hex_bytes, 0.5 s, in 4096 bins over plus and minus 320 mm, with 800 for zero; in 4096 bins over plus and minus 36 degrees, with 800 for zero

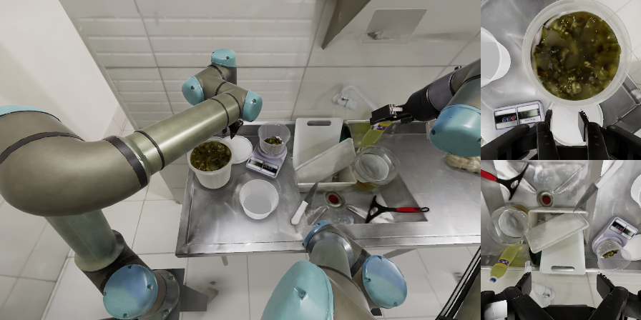R 429 400 443, -1 86 50, -100 2 -5, 88. L -46 602 594, 0 100 -1, -79 0 61, 38. Camera 828, 0 80 60, 100 0 0

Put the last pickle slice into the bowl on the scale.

8008008008008008000008978408AF80280380892A
